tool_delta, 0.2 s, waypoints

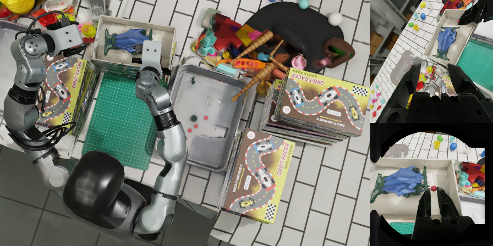R -84 1084 360, 7 62 78, 99 5 -13, 12. L -278 980 373, 52 72 46, 27 37 -89, 54. Camera 1256, 0 99 14, 100 0 0

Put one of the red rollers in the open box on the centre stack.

R498499507500500499488 L499500500500500499501
